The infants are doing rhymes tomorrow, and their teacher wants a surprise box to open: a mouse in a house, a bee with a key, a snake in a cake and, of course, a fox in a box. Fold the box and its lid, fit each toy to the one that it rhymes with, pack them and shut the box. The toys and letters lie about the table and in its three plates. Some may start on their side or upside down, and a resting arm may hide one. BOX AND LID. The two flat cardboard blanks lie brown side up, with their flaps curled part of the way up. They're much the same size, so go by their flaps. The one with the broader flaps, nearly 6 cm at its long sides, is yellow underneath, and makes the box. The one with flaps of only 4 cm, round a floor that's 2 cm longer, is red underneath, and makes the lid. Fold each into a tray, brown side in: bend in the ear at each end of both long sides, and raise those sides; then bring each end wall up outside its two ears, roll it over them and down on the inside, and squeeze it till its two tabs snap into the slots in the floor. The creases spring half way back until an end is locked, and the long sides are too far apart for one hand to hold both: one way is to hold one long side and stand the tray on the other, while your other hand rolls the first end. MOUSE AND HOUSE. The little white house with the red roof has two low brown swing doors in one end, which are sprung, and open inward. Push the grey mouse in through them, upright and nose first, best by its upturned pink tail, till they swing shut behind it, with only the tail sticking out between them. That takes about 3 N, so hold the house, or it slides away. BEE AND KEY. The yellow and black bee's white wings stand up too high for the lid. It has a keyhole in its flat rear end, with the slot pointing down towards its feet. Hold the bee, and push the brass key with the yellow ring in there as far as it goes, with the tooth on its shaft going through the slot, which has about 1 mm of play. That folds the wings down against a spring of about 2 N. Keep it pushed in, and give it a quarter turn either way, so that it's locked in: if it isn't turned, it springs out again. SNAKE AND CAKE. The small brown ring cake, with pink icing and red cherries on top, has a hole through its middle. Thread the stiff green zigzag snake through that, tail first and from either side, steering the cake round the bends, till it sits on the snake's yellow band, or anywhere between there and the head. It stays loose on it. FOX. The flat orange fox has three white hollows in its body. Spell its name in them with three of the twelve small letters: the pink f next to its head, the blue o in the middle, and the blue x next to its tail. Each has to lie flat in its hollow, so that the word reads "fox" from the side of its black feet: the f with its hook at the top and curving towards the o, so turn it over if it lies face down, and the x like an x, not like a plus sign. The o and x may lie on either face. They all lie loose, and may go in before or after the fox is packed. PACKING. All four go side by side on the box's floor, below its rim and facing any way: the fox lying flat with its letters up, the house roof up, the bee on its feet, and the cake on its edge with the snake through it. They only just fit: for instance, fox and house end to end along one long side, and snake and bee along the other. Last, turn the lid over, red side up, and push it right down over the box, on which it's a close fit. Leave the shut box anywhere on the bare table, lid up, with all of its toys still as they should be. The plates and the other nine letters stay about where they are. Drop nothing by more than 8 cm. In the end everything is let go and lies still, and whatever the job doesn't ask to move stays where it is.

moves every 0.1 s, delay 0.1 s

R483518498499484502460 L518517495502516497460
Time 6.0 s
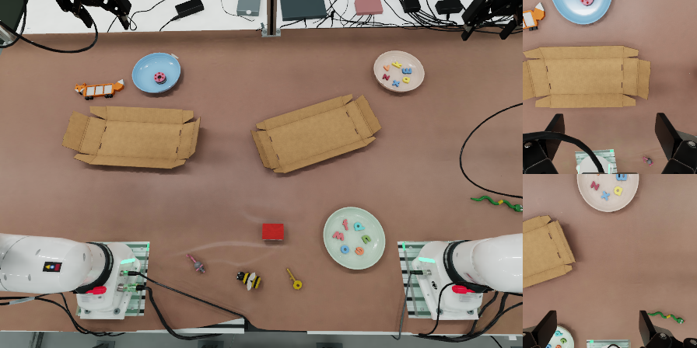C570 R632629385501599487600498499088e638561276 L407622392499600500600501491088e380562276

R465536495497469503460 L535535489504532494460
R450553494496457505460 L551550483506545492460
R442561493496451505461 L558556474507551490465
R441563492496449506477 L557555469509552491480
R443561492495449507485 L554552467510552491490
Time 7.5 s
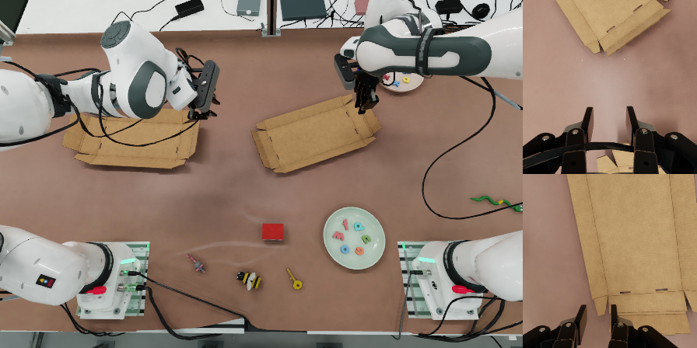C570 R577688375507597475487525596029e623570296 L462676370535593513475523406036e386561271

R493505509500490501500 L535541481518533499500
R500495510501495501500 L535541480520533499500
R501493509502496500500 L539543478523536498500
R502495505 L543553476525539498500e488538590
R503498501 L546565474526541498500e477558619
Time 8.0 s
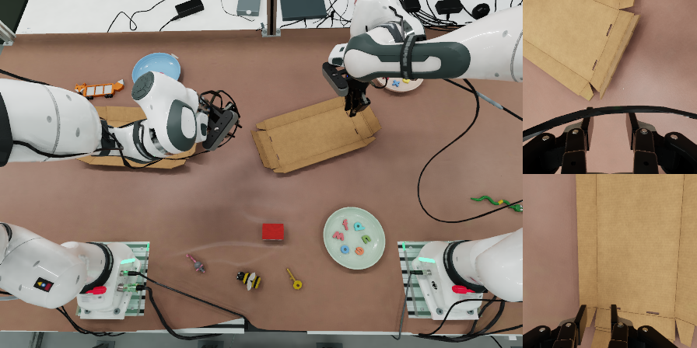C570 R571693377508597475469526592029e621573301 L477694360545588517435545439036e393566282

R503500498 L538554482520532497500e472555611
R503500497 L533537490514524494500e469548594
R502500497 L528516499508515492500e472537567
R502500498 L517503505504507493500
R502500498 L509496506503504497500
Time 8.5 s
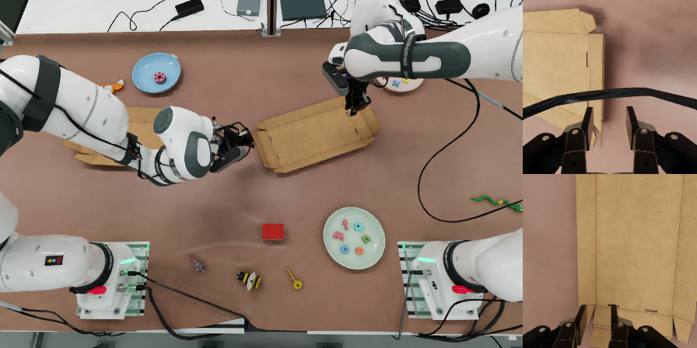C570 R571693377509597476468526591029e621573301 L485710353550585518421553469036e390577306

L508492503503502498500
L507491501503502499500
L505493501502502499500
L502495501
L499497502
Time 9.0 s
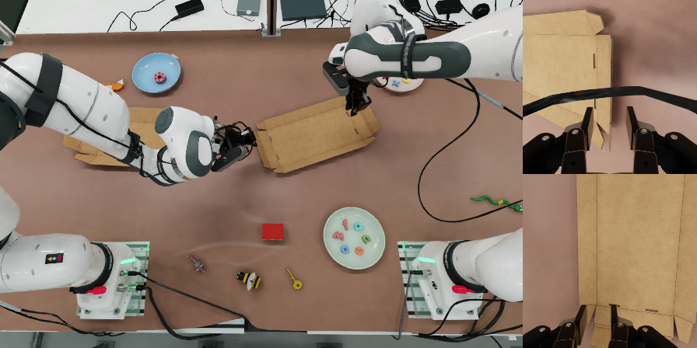C570 R571693377509597475469526591029e621573301 L488710354553583518422556472036e388579309

L498499502
L498500501
hold
hold
L499500498
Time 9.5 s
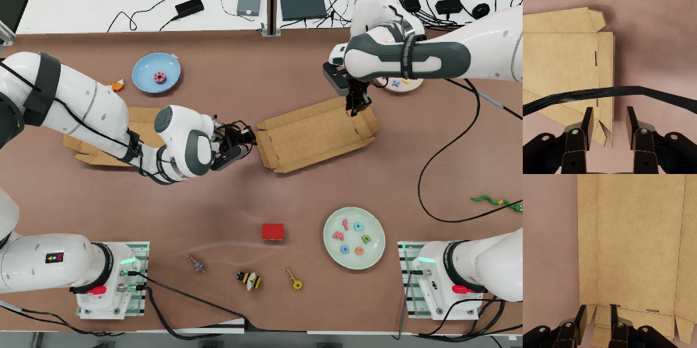C570 R572693377509596475469526591029e621573301 L488709355553583518422556473036e388579310

L499500498
L499501498
L499501498
L499501498
L499501498
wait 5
L503508503
L505515506
L507521508500501501500
L508520507
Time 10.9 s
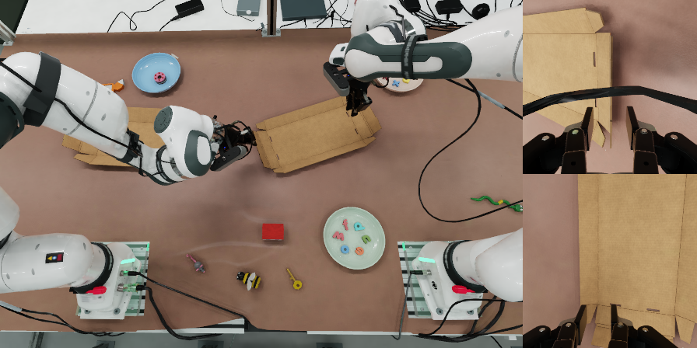C570 R572693376509597475469526591029e621573300 L487710354553583518422556473036e388580310

L512520507
L515518507
L515517508
L514517509
L513517509
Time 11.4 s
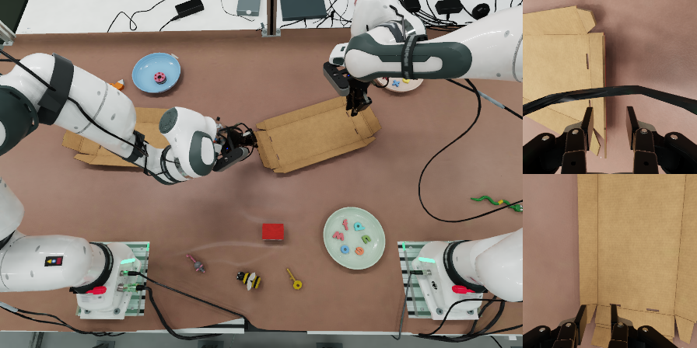C570 R572693377509597476469526591029e621573300 L488715355552584517421555473036e390582312

L513517509e513514510
L513517509e514514509
L510515507
L507512504500497499500
L508507504500497499500
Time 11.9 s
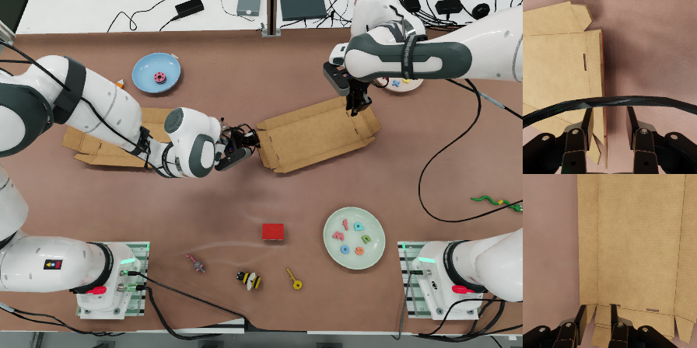C570 R572693377509597476469526591029e621573300 L490718356552584516420555476036e392585314

L508505505500497498500
L508505505500497498500
L507505505500497499500
L507506504e508506504
L506505503
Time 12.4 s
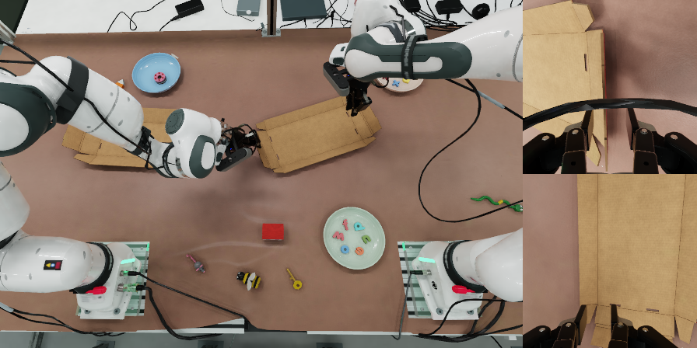C570 R572693377509597476469526591029e621573300 L491719357553583517421555475036e393586315

L504503502
L501501502
hold
L498498501
L498498500
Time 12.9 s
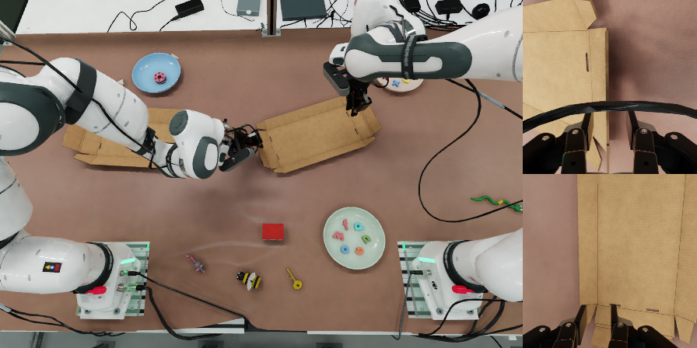C570 R572693377509597476469526591029e621573300 L492720357553583517421556474036e395587316

L498498499
L498498499
L498498499
L498498499
L498498499
L498498499
L498498499500500500464
L498499499500500500464
L498499499500500500465
L499499498500500500481
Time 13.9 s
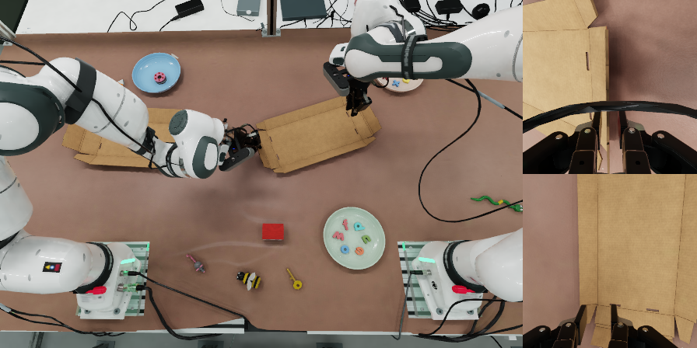C570 R572693377509597476469526591029e621573300 L492720358553583518421556474019e395587316

L499499498
L499499498
L499499498
L499499498
hold
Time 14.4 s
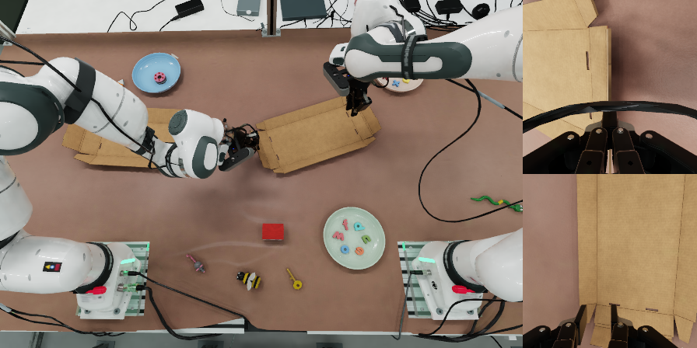C570 R572693377509597476469526591029e621573300 L492720357553583517421556474003e394587316

hold
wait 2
R492508498493503499500 L500499490500503500497
R485516497487506498500 L500499479500507500496
R477523496481509496500 L500499470500510500496
R470527498477511496500 L499500466500511500496
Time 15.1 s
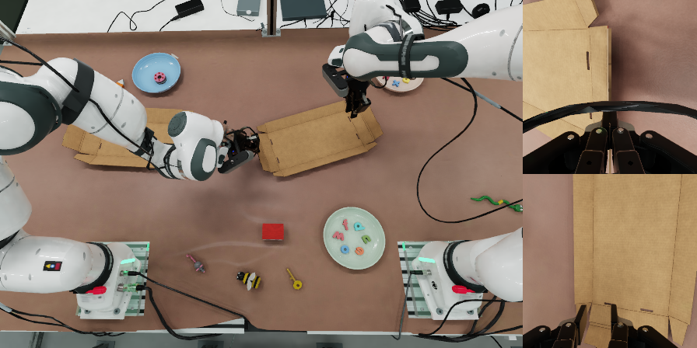C570 R572694375510596472470529591029e620574302 L493720355553583516421556475003e394587316

R467530500476511496500 L498500466501512500496
R465530501476511496500 L499500467502513500496
R472521503483508497500 L499500478502510501496e497496497
R473518502484508497500 L500500481502509501496e499496496
R475513500485507497500 L501500484502508500496
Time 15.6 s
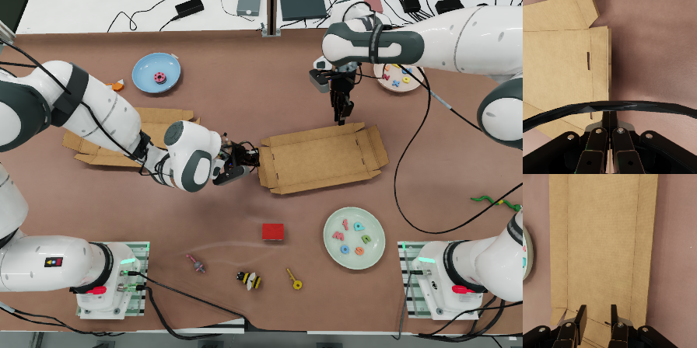C570 R564704373509585447482553583029e614592319 L493720341555583508418556486003e390586316

R476509498486507496500 L501500484501507501496
R480506500490505497500 L500500489501505501496
R481506500491504497500 L500499494500503500496
R482505499491504498500 L500498499
R483504498491504498500 L500498501e501497497
